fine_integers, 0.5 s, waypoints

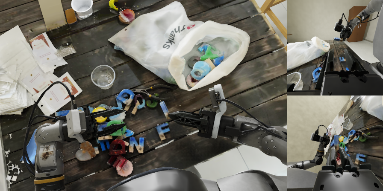R 188 -111 133, 56 80 -21, 28 -43 -86, 10. L 226 10 135, -10 -99 5, -99 10 -4, 26. Camera 84 4 701, 30 -11 -95, -34 -94 0
18835,-11065,13292,-18534,1122,-7879,1016,22558,999,13507,10797,-12440,11834,2584

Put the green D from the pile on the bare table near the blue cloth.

17686,-13238,10008,-21594,463,-7482,0,22200,1285,11444,6418,-18472,12148,2076
